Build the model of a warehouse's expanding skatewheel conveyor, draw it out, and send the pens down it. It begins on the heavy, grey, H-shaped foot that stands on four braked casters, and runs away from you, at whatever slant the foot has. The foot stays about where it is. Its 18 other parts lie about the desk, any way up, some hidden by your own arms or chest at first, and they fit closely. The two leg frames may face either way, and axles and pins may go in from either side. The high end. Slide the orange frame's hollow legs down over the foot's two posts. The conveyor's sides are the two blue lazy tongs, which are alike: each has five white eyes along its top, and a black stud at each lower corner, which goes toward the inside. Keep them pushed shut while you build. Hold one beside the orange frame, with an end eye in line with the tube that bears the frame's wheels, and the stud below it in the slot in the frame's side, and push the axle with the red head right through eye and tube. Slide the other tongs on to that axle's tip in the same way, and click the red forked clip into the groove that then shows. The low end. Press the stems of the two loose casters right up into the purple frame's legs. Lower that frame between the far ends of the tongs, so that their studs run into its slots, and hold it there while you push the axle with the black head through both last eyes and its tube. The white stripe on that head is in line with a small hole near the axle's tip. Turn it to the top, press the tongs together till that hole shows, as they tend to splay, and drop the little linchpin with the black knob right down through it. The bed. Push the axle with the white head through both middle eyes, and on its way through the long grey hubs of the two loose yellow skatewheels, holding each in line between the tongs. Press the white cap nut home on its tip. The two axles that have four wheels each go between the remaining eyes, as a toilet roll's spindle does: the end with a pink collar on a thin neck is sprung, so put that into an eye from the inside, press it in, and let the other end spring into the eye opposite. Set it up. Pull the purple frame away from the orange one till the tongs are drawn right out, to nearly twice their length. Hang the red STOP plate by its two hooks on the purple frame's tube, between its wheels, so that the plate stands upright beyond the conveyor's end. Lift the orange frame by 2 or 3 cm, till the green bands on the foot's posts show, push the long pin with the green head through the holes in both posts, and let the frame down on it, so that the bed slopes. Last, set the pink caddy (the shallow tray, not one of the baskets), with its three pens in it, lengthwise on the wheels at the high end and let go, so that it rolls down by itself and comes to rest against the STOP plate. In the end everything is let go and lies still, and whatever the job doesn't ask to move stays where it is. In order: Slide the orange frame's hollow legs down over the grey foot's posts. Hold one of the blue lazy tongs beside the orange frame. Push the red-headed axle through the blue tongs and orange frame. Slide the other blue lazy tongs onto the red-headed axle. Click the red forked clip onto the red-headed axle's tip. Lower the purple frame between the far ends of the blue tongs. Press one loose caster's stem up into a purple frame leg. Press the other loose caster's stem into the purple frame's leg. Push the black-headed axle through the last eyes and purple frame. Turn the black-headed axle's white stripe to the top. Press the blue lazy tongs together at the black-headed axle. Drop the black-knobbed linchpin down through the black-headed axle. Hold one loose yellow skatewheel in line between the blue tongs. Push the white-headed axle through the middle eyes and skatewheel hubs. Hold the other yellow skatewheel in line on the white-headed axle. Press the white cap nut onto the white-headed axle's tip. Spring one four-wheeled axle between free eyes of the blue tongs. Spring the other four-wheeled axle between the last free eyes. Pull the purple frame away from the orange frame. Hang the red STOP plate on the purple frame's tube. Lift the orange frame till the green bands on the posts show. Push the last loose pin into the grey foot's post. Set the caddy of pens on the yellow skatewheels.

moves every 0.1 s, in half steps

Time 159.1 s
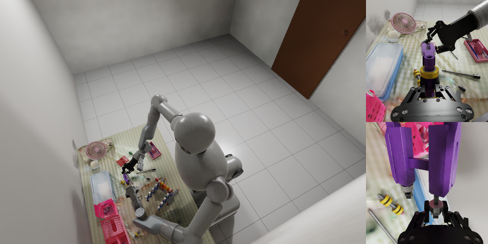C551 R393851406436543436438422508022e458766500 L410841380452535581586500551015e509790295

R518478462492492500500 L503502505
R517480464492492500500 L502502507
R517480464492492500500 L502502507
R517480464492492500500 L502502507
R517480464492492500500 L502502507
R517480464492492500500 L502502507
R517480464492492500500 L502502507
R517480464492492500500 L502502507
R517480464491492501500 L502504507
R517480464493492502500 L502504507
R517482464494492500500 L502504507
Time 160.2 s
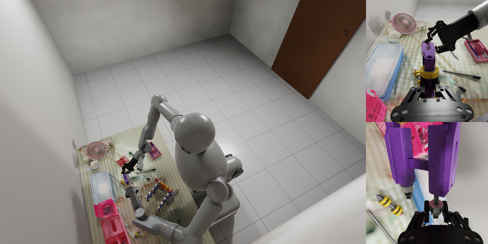C551 R393851406436543436439421509022e458766500 L410841380452534581586500551015e509790295

R519484464494492500500 L504504507
R500500500500500500500 L504504507
L504504507
R501498496 L504504507
R502498494 L505504506
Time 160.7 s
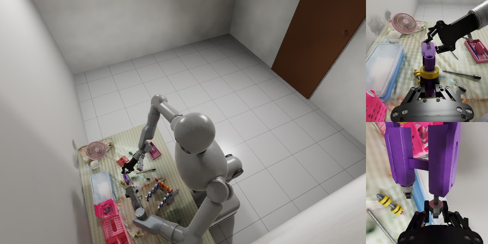C551 R393851406436543436439421509022e458766500 L410841380452535581586500551015e509790295

R502496494 L503504505
R502496492 L503502503
R502496492 L503502503
R502496492
R501496496
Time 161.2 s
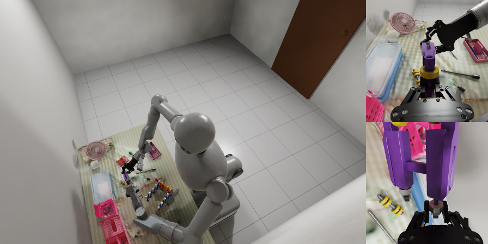C551 R393851406436543436439422509022e458766500 L410842381453535581586500551015e509791295

R501498496
R499498496
R499498496
R500496492
R501494490
R504492489
R506492487
R504492489
R504492487
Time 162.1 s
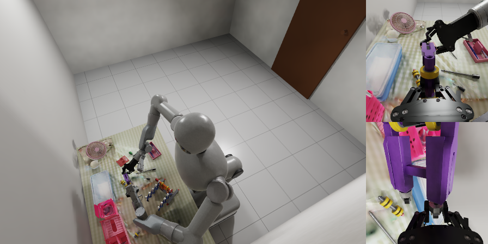C551 R394850405436543436439421509022e458766500 L411842381453535581586500551015e509791295

R502494488
R502494488
R501494490
R500494492
R502494492
R502494492
R502496492
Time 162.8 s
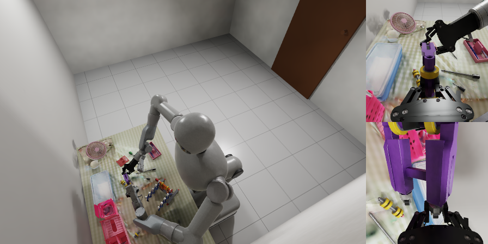C551 R394850404436543436439422509022e457766500 L411842381453535581586500551015e509791295

R500498494
R499498496
R499498496
R501498496
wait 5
R502496492
R504494489
R504494489
R505492489
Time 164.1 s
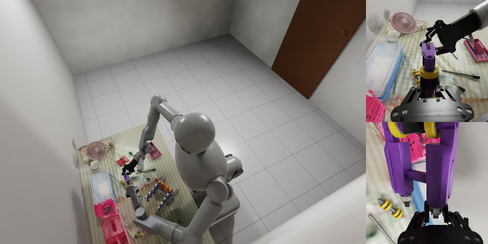C551 R394849403436543436439421509022e457766500 L410841381452535581586500551015e509791295

R509490484
R509490484
R509492484
R507492483
R507492483
R509492484
R509492484
R509492484
R509492484
R509492484
R509492484
R509492484
R509492484
R509492484
R509492484
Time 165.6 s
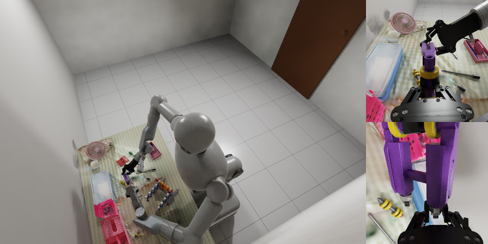C551 R394849403435543437439421509022e457766500 L410841381452535581586500551015e509790295

R505496489496496499514
R502498492496496499511
R498500501500500500507
R496500505
R502496520
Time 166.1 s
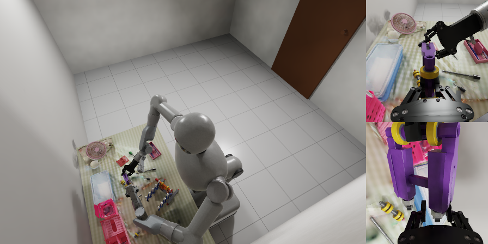C551 R395848402437543435438422509032e457766500 L410841381452535581586500551015e509791295

R508494534
R511494545
R515496546
R527518542496512493500
R537538536490524484500
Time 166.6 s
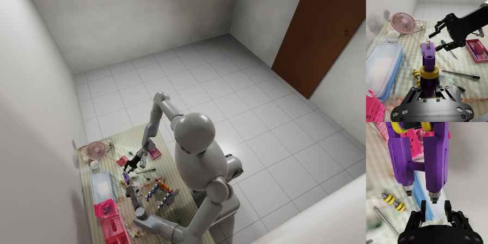C551 R399847410434542438437424515032e462763504 L410841381452535581586500551015e509790295

R549550532488528478500
R549548530488528478500
R549548530487526479500 L510480509496496486490
R550548528487526479500 L521460519489492474490
R552548528488528478500 L532436520485492474490
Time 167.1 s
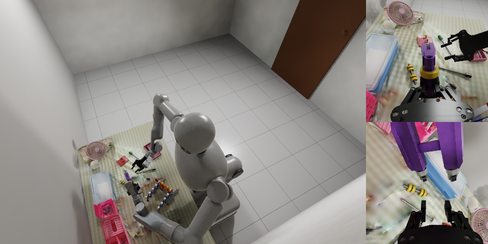C551 R410858417427547450432439542032e462767503 L414838384455546576583490555015e509787292

R552548528488526478500 L538436512483492474490
R548546527489524480500 L549446503482492478490
R546544529489526480500 L556452496479492481490
R534530519493516488500 L539468495485496487490
R530528518495514488500 L538470491486498491490e512496489
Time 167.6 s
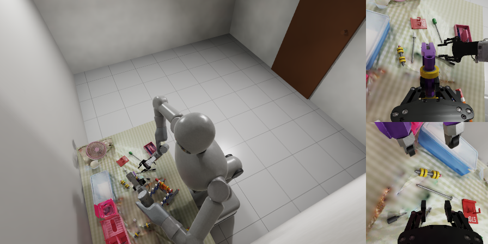C551 R420867422426553460435455561032e461771501 L427828384461566564577485562015e510779288

R533532523492520485500 L553476478481494488490e516498488
R532530520491518487500e510518501 L552476487486494490490
R533532521493516488500e512520502 L551482482485494489490
R534536527492520485500 L558484474479494487490
R532532525494518486500 L555486477482496490490e503464484
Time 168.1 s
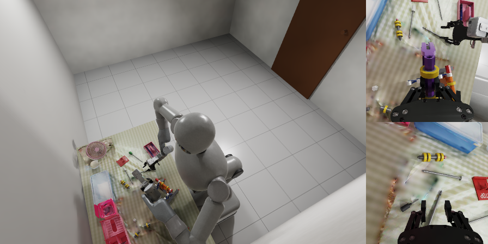C551 R428874426427559467441468574032e462776501 L442825379468580550572486568015e512778285

R530530524493520488500 L552488474482494490490e499448483
R534534525490522484500 L556494461474492488490
R530530520493516488500 L542494471480496492490
R532532525494520486500 L533502468478496489490
R539540529489526482500 L534512458471492485490e477406501
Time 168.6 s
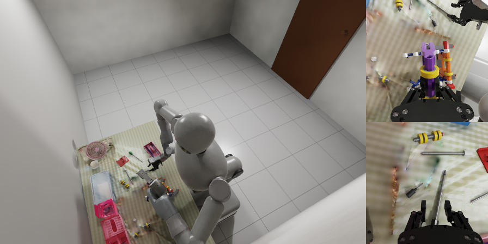C551 R436881431429566475453483587032e463779500 L455825372477592532566490575015e510767283

R545544531487526481500 L512524455470492482490e461400517
R543542530489524482500 L484528451469494484490
R529526521495516488500 L477520466480494492490
R518518516498510493500 L478516483489496495490
R514516515498510493500e513508506 L475518486492498493490e475460526
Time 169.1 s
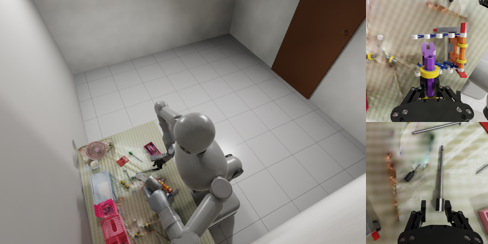C551 R444888435434572481467495594032e464783499 L454831365487598515562496578015e503753289

R514516515498508493500e515506507 L472518487492498493490e475452528
R512514514497508495500 L472510483490498499490
R508512515499506496500 L479510487494498498490
R507510511501504496500 L486510491497498497490e488470519
R507508511501504498500 L488510492497498497490e487460523
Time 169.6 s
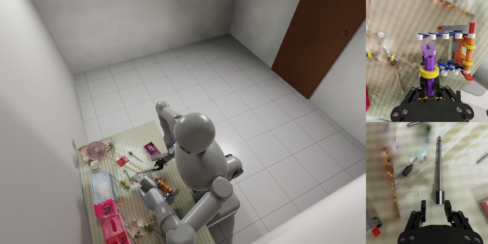C551 R446890437436574482472499596032e466784500 L450835363491599511561497579015e498746294

R507508511499506498500 L481504486492498500490
R507510512499506498500 L482504490494498498490
R505508510 L487506494
R503506509 L491504495e494476513
R502504507 L497502497e496474511
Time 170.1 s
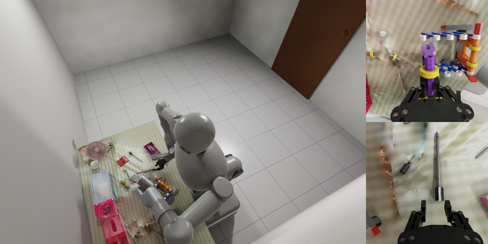C551 R447891437436575483474500597032e466784499 L448837362492599508561498580015e496742298

R500504506 L492496491
R500504506 L495498496
R500502508 L495498496
R500502506 L497498497
R500502506 L497498497
R500502508
R500502508
R500502506
R500502508
R500502508
R500502508
R500502508
R500502508
R500502506
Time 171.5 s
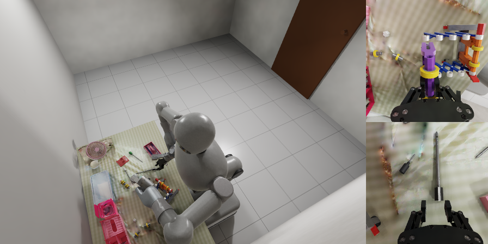C551 R447891438436575483474500597032e466784499 L447836361492599507560499580015e496740298

R501502504
hold
R491516503501500498500
R482528505
R479522502502500501500
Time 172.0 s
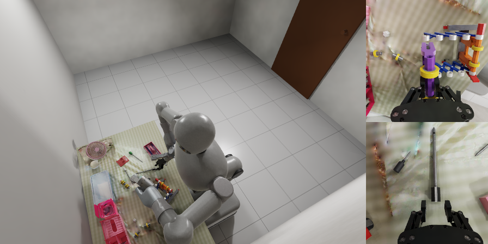C551 R446895439437576484475500597032e466785499 L447836361492599507560499580015e496740298

R482518499
R484516497
R486514498
R487510496
R491506495
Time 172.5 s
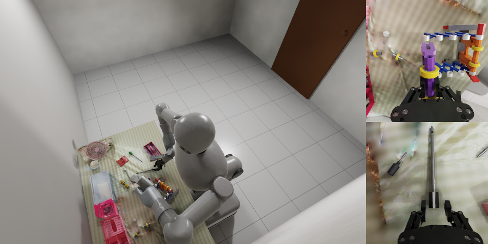C551 R443899440437576484475499597032e466787497 L447836361492599507560499580015e496740298

R489506495
R489510495
R487510494
R491506495502500501467
R496502499502500499467
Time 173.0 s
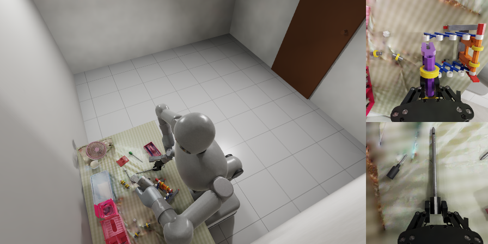C551 R441900439437576484475499597019e466788497 L447836361492599507560499580015e496740298

R498500501500500500480
R498500499500500500483
R498500499500500500483
R500500500500500500483
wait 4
R496474499500498500490 L503508497
R495450496502496501490 L507516492
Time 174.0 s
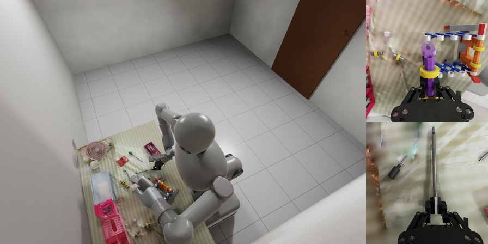C551 R441897439437576484474499596018e465786498 L447837360491599507560500580015e496741298

R485452487501484504490 L508530494
R481466480498474506490 L508538500e493500508
R475476480500468508490 L508546502e490502514
R472480477501464509490 L501546498
R470482476501464509490 L501550502
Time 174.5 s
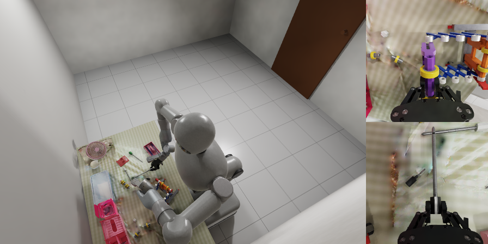C551 R437890433440573467449497586018e465778501 L447847359491599507560500580015e495743299

R467482477501464511490 L507554504
R467482477501464511490 L507556504
R467482477501464509490 L505558504
R468482475501464509490 L505536506
R465482477501464511490 L506514506
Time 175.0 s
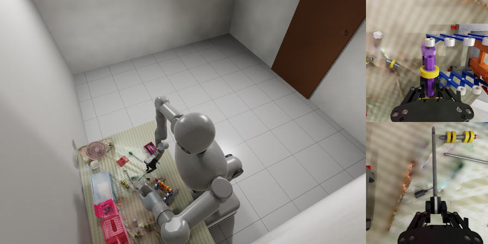C551 R431886426450569448423492563018e464773503 L448858359491599507560500580015e493751300

R465480477501464511490 L503502505
R463480476501464511490 L503502505
R464480474501464511490 L503502505e496490505
R464480474501464511490 L503502503e496490505
R464480474501464511490 L500498500
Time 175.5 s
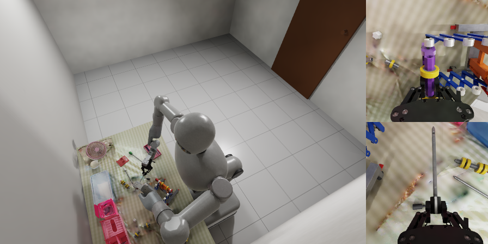C551 R424882420466567434407485533018e462771502 L448858359491599507560499580015e492750301

R462480474501464511490
R465480471499462510490e494510492 L501500504
R465478471499462510490e493512489 L503502505
R468484474499466510490 L503502503
R469484472499464510490
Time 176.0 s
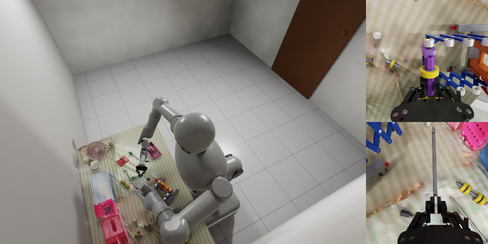C551 R418879413485565425402478500018e459773500 L448858359491599507560499580015e492749301

R466480469499464510490
R466478469501464511490 L503500503
R466480469501462511490 L503500503
R464478468499462510490
R464480468499464510490
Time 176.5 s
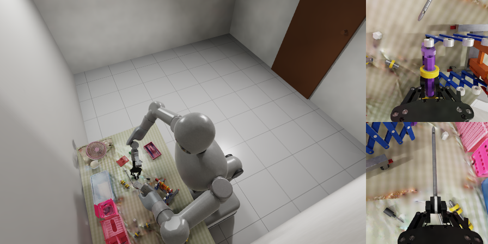C551 R412875407507565425410471467018e452776491 L448858359491599507560499580015e492749301

R466480469499464510490
R466480467499464510490
R466480467499464510490
R470480470499466510490
R472484475500472508490
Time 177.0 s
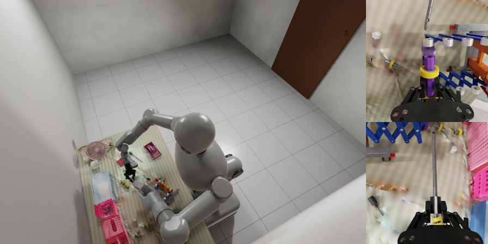C551 R405871401526566430428465440018e444780478 L448858360492599507560499580015e492749301

R477486478500478506490
R484490483499488504490
R488492486499490504490
R489494488501488504490
R488490486499486504490
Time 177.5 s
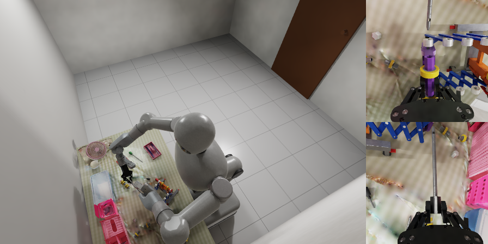C551 R402869398533568434438463431018e441781469 L448858360492599507560499580015e492749301

R488490486499486502490e492514464
R488492486501488504490
R492496485499490504490
R497498495
R495496494
